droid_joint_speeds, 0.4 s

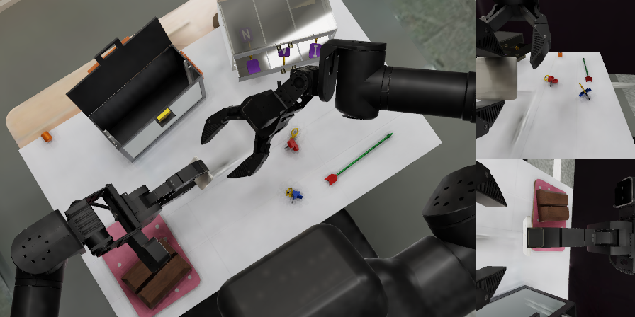R joints -23 -56 55 -106 -23 8 49, 331 -50 132, -7 79 -61, 100 9 0, 79. L joints -23 43 -43 -94 -56 -51 -19, 328 1 137, 8 -86 -51, -4 50 -86, 56. Camera 145 22 1338, 14 -9 -99, -54 -84 0

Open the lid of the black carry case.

[-0.01, 0.04, 0.01, -0.09, 0.02, 0.12, -0.07, 0.37, 0.00, 0.00, 0.00, 0.00, 0.00, 0.00, 0.00, 0.86]
